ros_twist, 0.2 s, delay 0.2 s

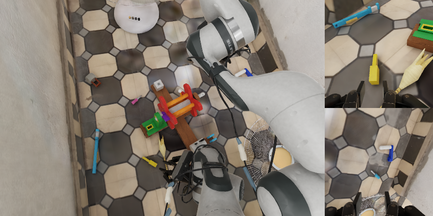R 652 -299 330, -10 -50 -86, 34 -83 44, 42. L 309 31 65, 37 60 -71, 73 -65 -18, 33. Camera 308 115 1003, 27 -14 -95, -21 -97 8

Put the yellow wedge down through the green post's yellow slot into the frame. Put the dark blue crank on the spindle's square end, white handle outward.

right_twist: {linear: {x: 0.037, y: -0.135, z: -0.095}, angular: {x: -0.07, y: 0.29, z: 0.72}}
right_gripper: {position: 0.042}
left_twist: {linear: {x: 0.001, y: -0.005, z: 0.001}, angular: {x: -0.01, y: 0.00, z: -0.01}}
left_gripper: {position: 0.033}
